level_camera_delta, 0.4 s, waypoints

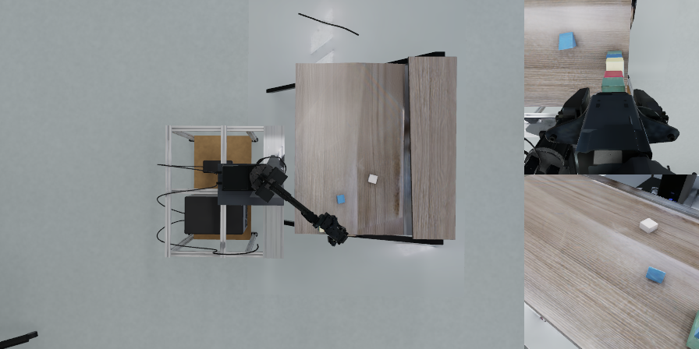R 181 1807 -190, -2 100 1, -1 1 -100, 50. Camera 1978, -3 100 0, 100 3 0

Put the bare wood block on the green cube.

R541500544499506499501
